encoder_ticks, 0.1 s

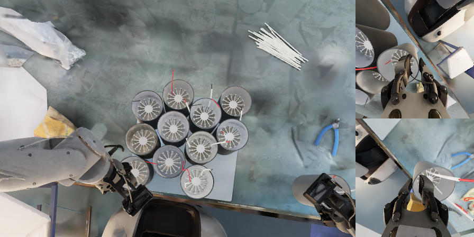R joints -20 21 -1 -128 -27 -27 39, 239 -369 167, 21 28 -94, 80 -60 0, 16. L joints 16 -29 7 -128 52 -53 -41, 199 148 143, -20 -28 -94, -81 59 0, 16. Camera 239 7 928, 21 3 -98, 16 -99 0
1821,2285,2039,587,1736,1735,2489,16,2229,1723,2131,593,2640,1449,1582,16

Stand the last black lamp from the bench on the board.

1821,2272,2051,584,1714,1690,2489,0,2234,1697,2136,610,2626,1455,1580,0
